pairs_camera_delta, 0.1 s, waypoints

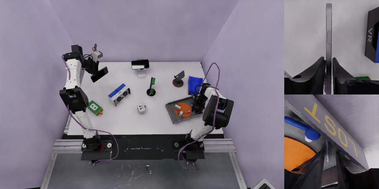R 399 119 1013, 3 47 88, 92 34 -21, 18. L -323 -163 966, 43 0 90, 75 56 -36, 10. Camera 951, 0 -52 -85

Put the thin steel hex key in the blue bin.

R: position x=-3 y=-1 z=+0 rotation rx=-0.1 ry=-0.3 rz=+0.1 grip=-1 | L: position x=+0 y=+2 z=+5 rotation rx=-1.0 ry=-0.8 rz=+0.3 grip=-10
